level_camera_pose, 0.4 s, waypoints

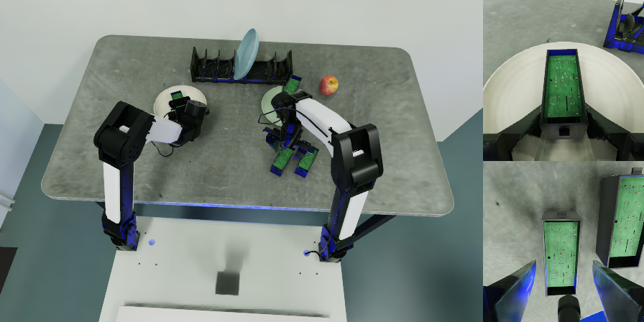R 162 857 477, 2 100 -7, 85 -5 -52, 58. L -199 885 669, -31 52 80, 93 1 36, 40. Camera 920, 2 89 46, 100 -2 0
R541714369502600493585495448058 L450721417469552580593501536040

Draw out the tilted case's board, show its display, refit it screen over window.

R539702370497599514586510450059 L452707416479546586598510519000
